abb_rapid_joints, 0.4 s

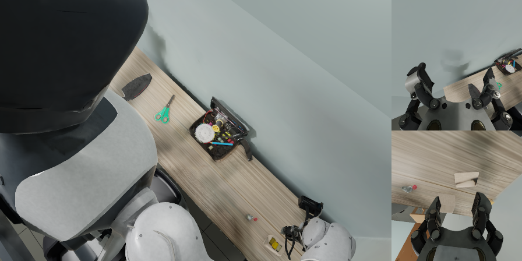R joints -15 -2 -9 -91 -12 -12 56, 283 -525 58, 0 0 -100, 35 -94 0, 78. L joints 96 -72 -149 -118 14 -50 -70, 353 448 356, 90 -37 -25, -38 -92 -1, 121. Camera 66 -265 994, 24 25 -94, 72 -69 0
T_ROB_R: MoveAbsJ [-15.0,-1.8,-9.3,-91.2,-11.7,-11.9,56.0], vmax, fine, tool0;
T_ROB_R: g_MoveTo 78.0;
T_ROB_L: MoveAbsJ [96.3,-72.0,-148.5,-118.3,14.0,-49.7,-70.1], vmax, fine, tool0;
T_ROB_L: g_MoveTo 120.6;

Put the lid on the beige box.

T_ROB_R: MoveAbsJ [-15.2,-5.6,-9.5,-85.2,-12.2,-15.0,54.7], vmax, fine, tool0;
T_ROB_R: g_MoveTo 78.4;
